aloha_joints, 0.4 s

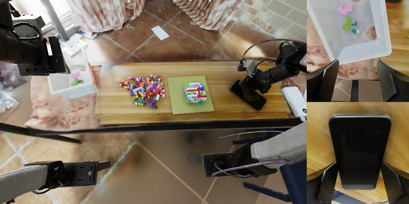R joints -30 110 71 -49 -11 -72, 295 -477 17, 14 15 -98, 67 -74 -2, 76. L joints 0 83 74 -50 -2 -3, 336 310 179, 52 3 -85, 6 -100 0, 70. Camera 55 2 557, 37 -4 -93, -6 -100 3
[-0.008, 1.451, 1.294, -0.868, -0.035, -0.059, 0.80, -0.518, 1.919, 1.246, -0.853, -0.200, -1.254, 0.88]

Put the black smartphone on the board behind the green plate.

[-0.008, 1.451, 1.294, -0.868, -0.035, -0.059, 0.80, -0.509, 1.885, 1.342, -0.984, -0.200, -1.245, 0.41]
